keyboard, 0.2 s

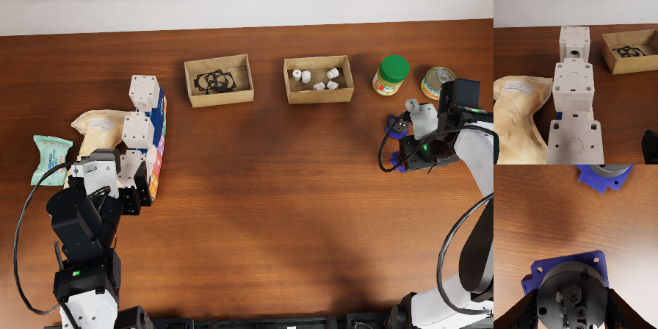R 341 820 336, -5 98 21, 99 2 16, 41. L -247 717 277, 2 42 91, 100 0 -2, 89. Camera 900, -1 93 36, 100 1 0

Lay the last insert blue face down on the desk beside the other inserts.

R> d26 f5 w11 x12
